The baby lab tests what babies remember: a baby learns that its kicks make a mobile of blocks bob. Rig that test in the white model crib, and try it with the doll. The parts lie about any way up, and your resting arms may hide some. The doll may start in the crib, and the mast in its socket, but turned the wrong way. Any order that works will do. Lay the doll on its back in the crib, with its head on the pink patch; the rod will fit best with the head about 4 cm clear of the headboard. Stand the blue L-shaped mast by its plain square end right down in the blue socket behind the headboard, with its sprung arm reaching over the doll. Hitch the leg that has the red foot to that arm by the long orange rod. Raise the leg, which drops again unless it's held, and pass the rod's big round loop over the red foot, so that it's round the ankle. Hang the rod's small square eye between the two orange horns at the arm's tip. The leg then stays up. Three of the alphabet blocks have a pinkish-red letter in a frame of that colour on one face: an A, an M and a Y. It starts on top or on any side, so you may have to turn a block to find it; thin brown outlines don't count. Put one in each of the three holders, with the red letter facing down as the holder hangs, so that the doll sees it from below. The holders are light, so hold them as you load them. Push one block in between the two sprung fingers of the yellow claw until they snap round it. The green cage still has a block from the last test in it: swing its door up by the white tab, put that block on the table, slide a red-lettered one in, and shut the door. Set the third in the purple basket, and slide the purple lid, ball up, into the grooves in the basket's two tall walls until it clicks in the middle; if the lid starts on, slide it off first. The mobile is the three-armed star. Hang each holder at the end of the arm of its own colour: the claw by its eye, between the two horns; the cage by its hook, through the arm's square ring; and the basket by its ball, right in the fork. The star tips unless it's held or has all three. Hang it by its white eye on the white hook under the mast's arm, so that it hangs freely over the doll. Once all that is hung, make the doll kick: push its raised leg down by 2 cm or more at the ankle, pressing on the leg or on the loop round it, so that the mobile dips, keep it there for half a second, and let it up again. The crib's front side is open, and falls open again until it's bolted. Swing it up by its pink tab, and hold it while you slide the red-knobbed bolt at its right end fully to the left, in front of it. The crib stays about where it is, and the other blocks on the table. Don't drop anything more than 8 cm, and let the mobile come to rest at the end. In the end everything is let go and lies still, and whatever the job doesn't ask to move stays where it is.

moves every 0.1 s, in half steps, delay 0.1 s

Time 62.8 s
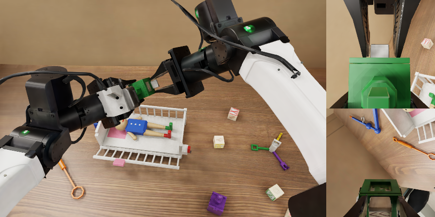C553 R489600343422560517535565433025 L482603342574525562535564432039

R500496500502500501495
R500496500502500501495
R500496500502500501495
R501498498500500500495
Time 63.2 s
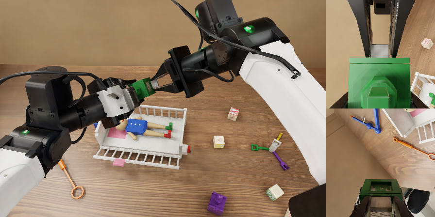C553 R489600343422560518535565433018 L482603342575525562535564432039

R501498498500500500495
R501500498500500500495
R501498498500500500495
R501500498500500500508
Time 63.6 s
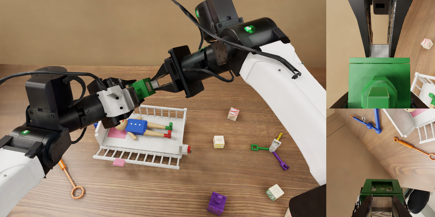C553 R489600343422560518535565433018 L482603342575525562535564432039

hold
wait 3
R503486493504502495500
R507472486508506493500
R511462481513514486500
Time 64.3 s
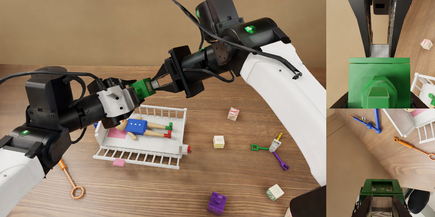C553 R490600342423561518535565433018 L482602341575524561534565432039

R511456477516518481500 L497504501
R508456475517522479500 L496510503
R504456473517522479500 L495516506495496502490
R494454471517522479500 L493518510495494502490
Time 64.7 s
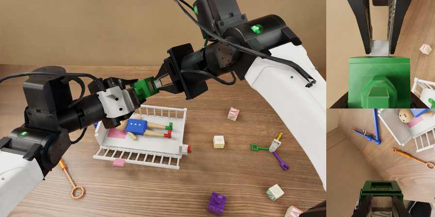C553 R492597340435569532535565433018 L483601340577522559533565432039

R486450464516520481500 L493516510495494502490
R476450462515518483500 L492516512495492502490
R469452458515514487500 L492516512496494503490
R465456458511506496500 L492516512496492503490
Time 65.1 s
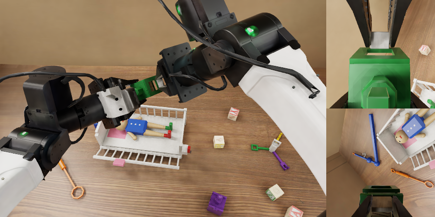C553 R493595340451575545536564432018 L483600340577522559534565432039

R458460458509500500500 L492518512496492503490
R453462455505498503500 L492518512496492503490
R449462453505496503500 L492516512496492503490
R444466451504496502500 L492516512496492503490
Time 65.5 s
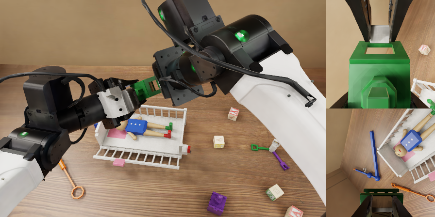C553 R493594339462576553535564432018 L483600339577522559534565432039

R439474451504496500500 L492518512496492503490
R438480454501492503500 L494518513494492504490
R439486461499488506500 L494520513494494504490
R439492466495484511500 L495516511496494503490
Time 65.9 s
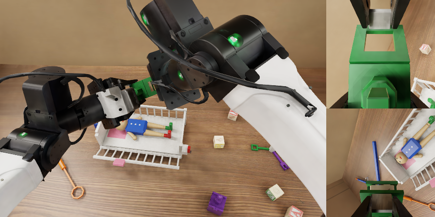C553 R493591336470575558534566433018 L482601340576523561534565432039

R441496469492482512500 L497514510
R444498473492482512500 L498512508
R448498475492484512500 L502510505
R454502480493486510500 L503508504
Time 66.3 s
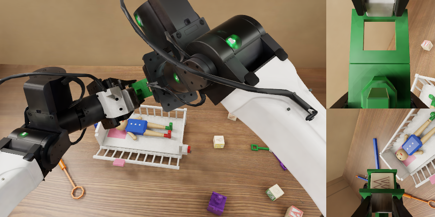C553 R490590334467575558535566434018 L482602341574524562535565433039

R457504484494488508500 L504504502
R466506488495490506500 L503502499
R477508493496492505500 L504500497
R487506496496494503500 L504498495
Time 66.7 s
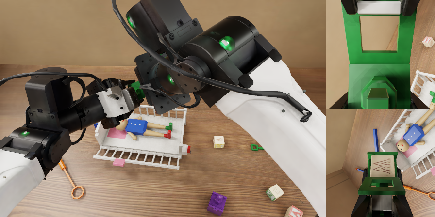C553 R486590332463575555536566433018 L481604342573525563536564432039

R494504499 L504494497
R498504504 L504494497
R502502505 L504494497
R505502507 L504494497
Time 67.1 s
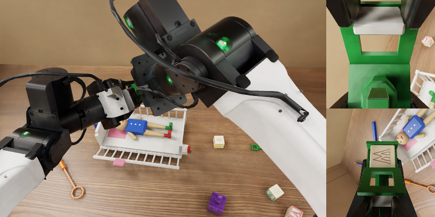C553 R484590331460575552536565433018 L481604342573525563536564432039

R510502507 L504494497
R512502508502504496500 L504496497
R512502508502504496500 L504496497
R510502507502504496500 L504496497
R510502507502504496500 L504496497
R510502507502504496500 L504496497
R510502507502504496500 L504496497
R510502507502504496500 L504496497
R510502507502504496500 L502496496
R508502506 L502496496
R508502506 L502496496
R508502506502504496532 L502496496
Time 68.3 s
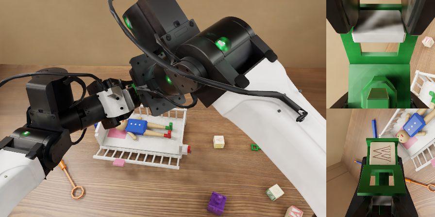C553 R484590331459575552536565433018 L481604342573525563536564432039

R506502505502504496532 L501496498
R506502505502504496516
R507498503 L496498503
R505496503 L496498505
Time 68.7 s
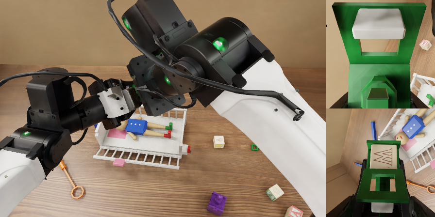C553 R485591332461576552536565433049 L482603341575525561536563431039

R504496502 L494498504
R502496501 L496498505
R501496498 L496498503
R505476494502500505500 L496498503
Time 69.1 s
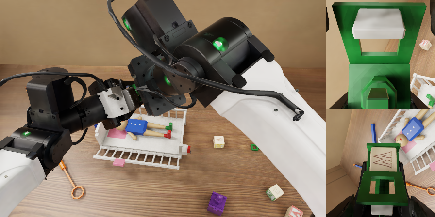C553 R485591332462576553536565433049 L482603341575525561536563431039

R509456486505498507500 L496498503
R524466487499494511500 L496498503
R537490492490492511500 L496498503
R537504498483482516500 L496498503
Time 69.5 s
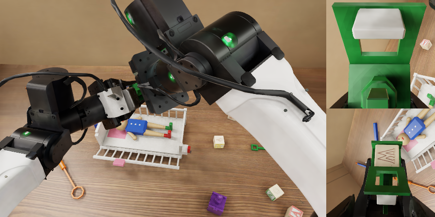C553 R487588332460575552536565433049 L482603341575525562536564432039

R527510500482472524500
R511512501480464532500
R499508502482458538500
R496502500483456540500
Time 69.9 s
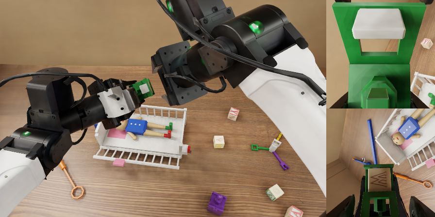C553 R494592336448575541534562430049 L482603342574525562535564432039

R493504501484456541500
R486506497487464531500
R483514498486466529500
R487514500487468527500
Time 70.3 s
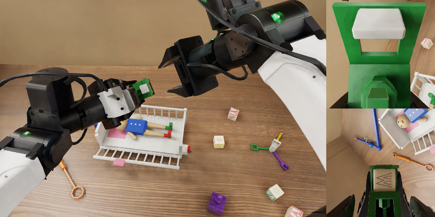C553 R495592339432568529535564431049 L482603342574525562535564432039

R494510504487470527500
R496504503490472526500
R495494502492472530500
R496484500495474529500
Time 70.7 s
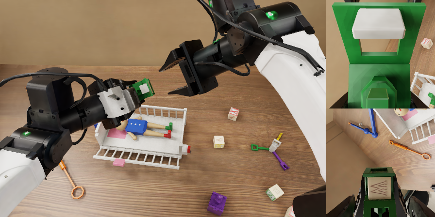C553 R496596341424563517536562431049 L482603342574525562535564432039

R498482495494472530500
R500482491493470532500
R499482493498476528500
R495480496502484523500
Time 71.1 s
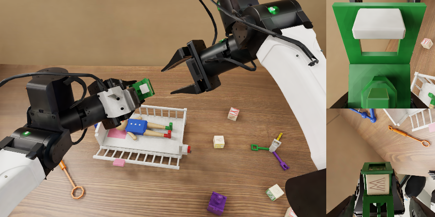C553 R497596341417555505537563431049 L482603342574525562535564432039

R492478494503490517500
R495480493500492513500
R495482496501494512500
R495484496499496511500
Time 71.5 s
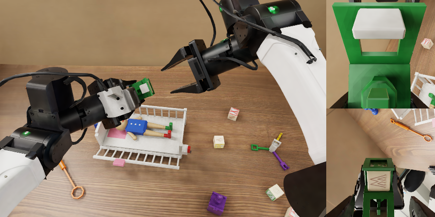C553 R497594341415552504537565433049 L482603342574525562535564432039

R498490499498496508500
R500494500499498506500
hold
hold
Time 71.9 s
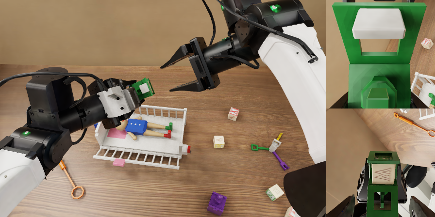C553 R496593340413549502535566433049 L482603342574525562535564432039

hold
R500504500
R500504500
R500504500
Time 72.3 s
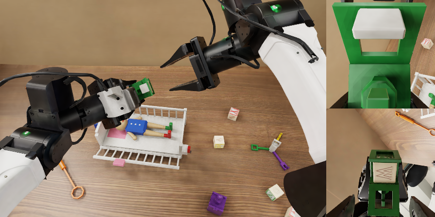C553 R496593340413548502535566434049 L482603342574525562535564432039

R500506500
R500504500
hold
hold
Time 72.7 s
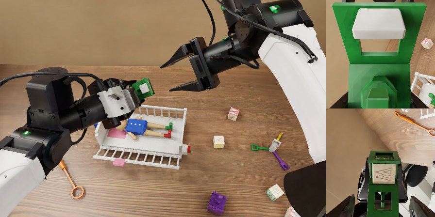C553 R496593340413548502535566433049 L482603342574525562535564432039

hold
R488512492496500498500
R477524489493498497500
R469524487494500495500
R460512487
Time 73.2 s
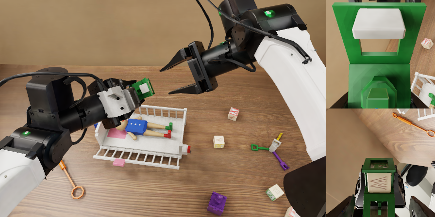C553 R494597341413549501536564432049 L482603342574525562535564432039

R470504488
R477498489
R479494492
R481492489
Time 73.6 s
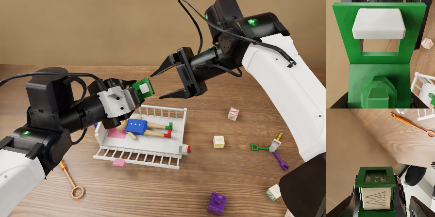C553 R490600341413550500536563431049 L482603342574525562535564432039

R482492487
R483492489
R486490489
R481488489 L504498497
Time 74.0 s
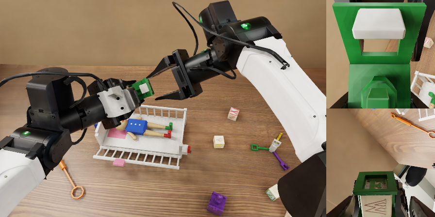C553 R488602342413550500536563431049 L481603342573525563536564432039

R477490487505500498500 L504498497
R477490487 L504498497
R481490484 L507498495
R484490483 L508498493501506498490
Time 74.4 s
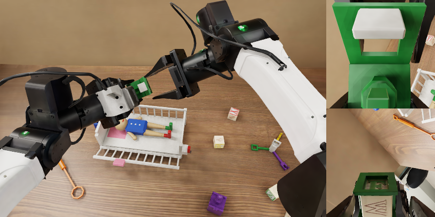C553 R487602342413550501535563431049 L480604343572526564537564433039

R485490481 L508498493501506498490
R485490481 L508498493501506498490
R485490481 L508498493501506498490
R484490483 L508498493
R484490483 L507498495
